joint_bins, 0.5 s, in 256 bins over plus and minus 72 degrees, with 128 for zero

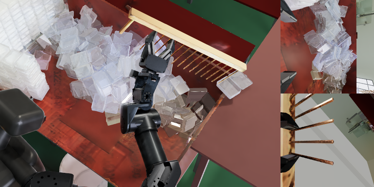R joints -74 -48 77 -107 84 38 21, 613 -122 578, 82 30 49, -55 66 51, 61. L joints 72 13 7 -150 10 5 -1, 248 233 152, 94 -14 -31, -15 -99 -1, 107. Camera -42 -631 1457, 41 38 -83, 69 -73 0

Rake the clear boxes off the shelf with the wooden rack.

126 141 124 131 136 124 142 46 128 128 128 128 128 128 128 255
